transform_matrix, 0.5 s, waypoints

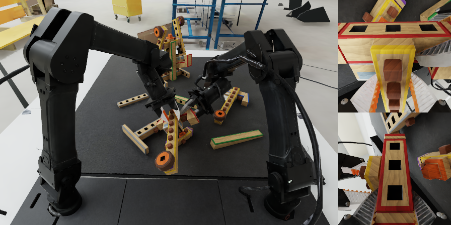R 284 -50 125, -48 77 -42, -3 -49 -87, 31. L 255 2 137, -28 -48 -83, -3 -86 51, 31. Camera -218 11 557, 77 0 -64, 1 -100 1
right matrix: 0.879 -0.026 -0.476 0.284 0.404 -0.489 0.773 -0.050 -0.252 -0.872 -0.419 0.125; gripper: 0.031
left matrix: 0.959 -0.031 -0.281 0.255 -0.169 -0.861 -0.481 0.002 -0.227 0.508 -0.831 0.137; gripper: 0.031

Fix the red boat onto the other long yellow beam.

right matrix: 0.861 0.022 -0.508 0.280 0.424 -0.583 0.692 -0.064 -0.281 -0.812 -0.512 0.101; gripper: 0.024
left matrix: 0.964 -0.031 -0.263 0.257 -0.167 -0.842 -0.513 0.002 -0.205 0.538 -0.817 0.151; gripper: 0.020
